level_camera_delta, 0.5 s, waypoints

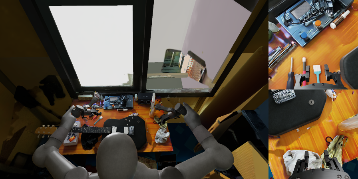R 217 1012 591, -48 87 16, 31 0 95, 36. L -335 1060 710, 39 76 51, 79 0 -61, 35. Camera 1165, 0 73 69, 100 0 0

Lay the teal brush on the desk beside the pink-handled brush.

done
